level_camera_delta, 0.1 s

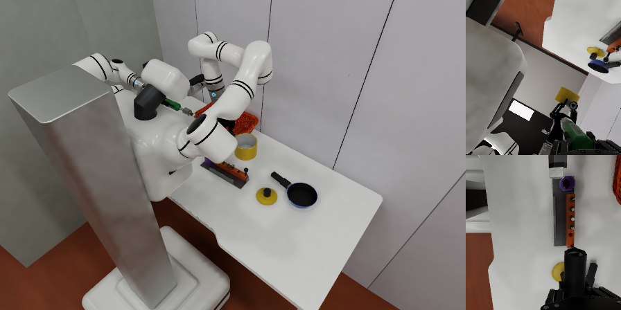R -16 741 828, 22 96 -17, 61 0 79, 26. L -249 705 969, 77 9 -63, 52 48 71, 28. Camera 1027, 0 72 70, 100 0 0

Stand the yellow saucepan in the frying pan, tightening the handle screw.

R529520497500503500474 L499500499479501516473
